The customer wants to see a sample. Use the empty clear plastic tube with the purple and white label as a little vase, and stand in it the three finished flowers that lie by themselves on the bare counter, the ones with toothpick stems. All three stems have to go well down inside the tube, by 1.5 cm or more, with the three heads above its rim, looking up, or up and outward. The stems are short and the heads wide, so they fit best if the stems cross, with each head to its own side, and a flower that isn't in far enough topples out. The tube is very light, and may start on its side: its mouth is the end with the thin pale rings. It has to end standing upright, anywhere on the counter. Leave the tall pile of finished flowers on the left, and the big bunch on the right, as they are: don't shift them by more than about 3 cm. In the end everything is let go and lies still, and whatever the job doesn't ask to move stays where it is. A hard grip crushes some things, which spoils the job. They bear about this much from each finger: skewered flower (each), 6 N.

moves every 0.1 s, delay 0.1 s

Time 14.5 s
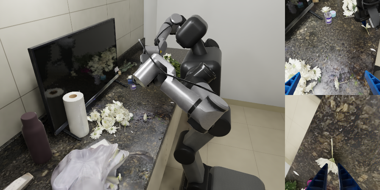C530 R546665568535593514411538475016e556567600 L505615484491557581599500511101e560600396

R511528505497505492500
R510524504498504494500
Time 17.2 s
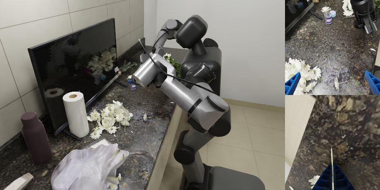C530 R551677569544590509413545479002e553574602 L505615484491557581599500511101e560600396

hold
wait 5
R500500500500500500515
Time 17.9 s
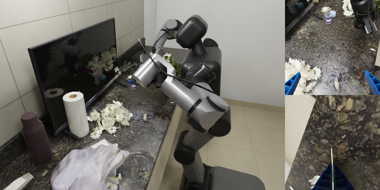C530 R551677569544590509413545479001e553574602 L505615484491557581599500511101e560600396

R500500500500500500515
R500500500500500500509
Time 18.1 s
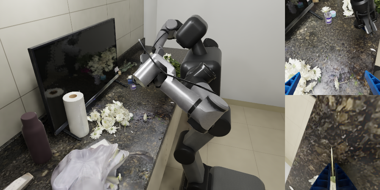C530 R551677569544590509413545479015e553574602 L505615484491557581599500511101e560600396

hold
hold
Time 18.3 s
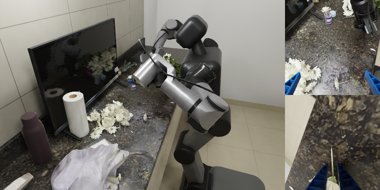C530 R551677569544590509413545479015e553574602 L505615484491557581599500511101e560600396

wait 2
R500500500500500500489
R500500500500500500489
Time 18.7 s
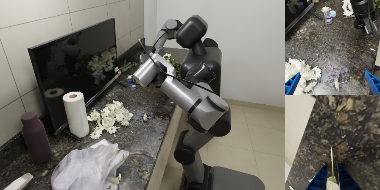C530 R551677569544590509413545479009e553574602 L505615484491557581599500511101e560600396

hold
hold
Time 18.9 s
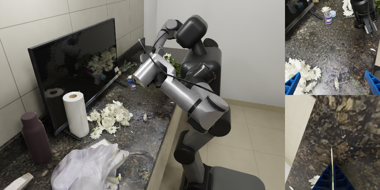C530 R551677569544590509413545479001e553574602 L505615484491557581599500511101e560600396

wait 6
R501493500
R501486500
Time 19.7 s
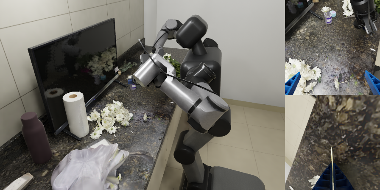C530 R551676569544589509413545479001e553573603 L505615484491557581599500511101e560600396

R487473502493485507500
R474464503485470514500
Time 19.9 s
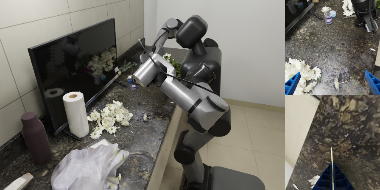C530 R549672570540591509414541469001e556571605 L505615484491557581599500511101e560600396

R455467505483460519500
R443474508485455521500
